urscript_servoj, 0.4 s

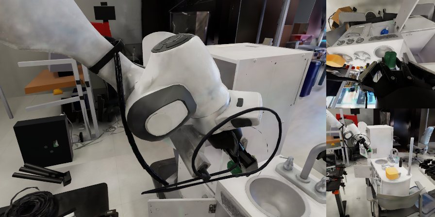R joints -7 12 6 -126 -2 169 -1, 683 -12 412, 54 1 -84, -2 100 0, 44. Camera 404 -304 733, 24 87 -43, 96 -27 0
servoj([-0.1181, 0.2134, 0.0965, -2.1908, -0.0296, 2.9416, -0.0139])
rq_move(129)

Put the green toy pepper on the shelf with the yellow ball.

servoj([-0.0918, 0.0202, 0.1943, -2.4076, 0.0300, 3.1364, -0.0353])
rq_move(243)
